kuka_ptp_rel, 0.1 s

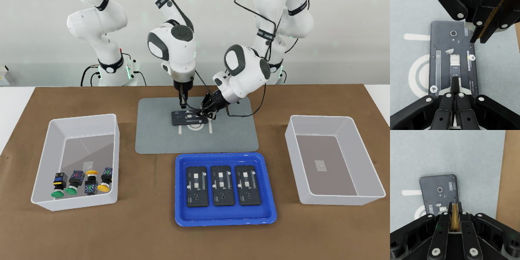R joints 23 0 23 -136 0 136 139, 335 -43 56, -1 -1 -100, -100 2 1, 11. L joints -27 4 -17 -142 -73 148 110, 361 23 25, -7 -62 -78, -99 -3 11, 0. Camera 1037 -33 853, -58 3 -81, 3 100 2

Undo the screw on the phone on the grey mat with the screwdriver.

R: PTP_REL {A1 0.01, A2 -0.10, A3 0.01, A4 -0.55, A5 0.12, A6 0.53, A7 -2.19}
R: GRIP(0.0)
L: PTP_REL {A1 -0.04, A2 0.35, A3 -0.04, A4 -0.04, A5 0.19, A6 0.24, A7 -0.06}
